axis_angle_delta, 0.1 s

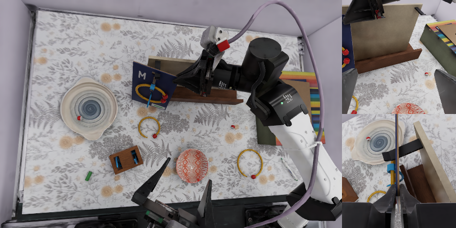R 467 112 246, 22 92 -34, 92 -31 -25, 4. L 238 109 318, 89 -46 2, -45 -86 22, 93. Camera 315 218 702, 12 -19 -97, -1 -98 19

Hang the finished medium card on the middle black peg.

right position: -1.8 0.0 0.9; rotation: 0.13 0.43 0.89 0.9; gripper: 0.0
